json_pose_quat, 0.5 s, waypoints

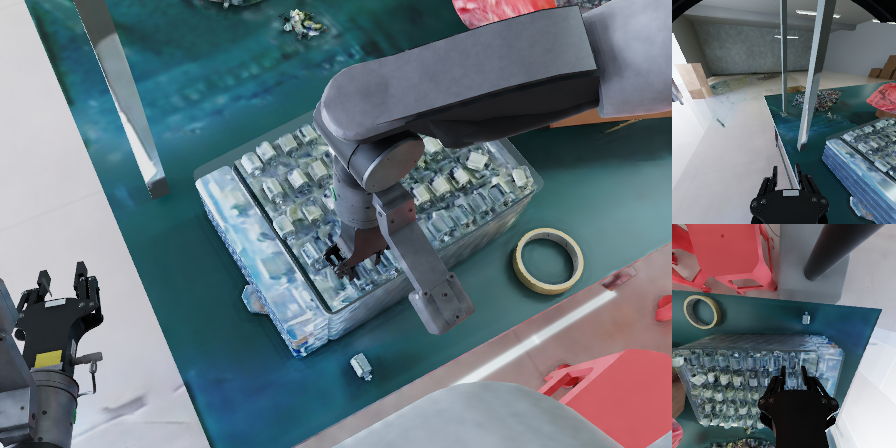R 331 -148 152, 0 0 -100, -3 100 0, 27. L 469 151 181, 88 -29 -37, -31 -95 0, 33. Camera 100 19 841, 38 -22 -90, -50 -87 0
{"right": {"position": [0.331, -0.148, 0.152], "rotation": [0.001, 0.017, -1.000, 0.000], "gripper": 0.027}, "left": {"position": [0.469, 0.151, 0.181], "rotation": [0.087, 0.817, -0.132, 0.554], "gripper": 0.033}}

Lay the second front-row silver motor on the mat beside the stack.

{"right": {"position": [0.332, -0.146, 0.124], "rotation": [0.000, 0.026, -1.000, 0.000], "gripper": 0.026}, "left": {"rotation": [0.087, 0.817, -0.132, 0.555], "gripper": 0.034}}
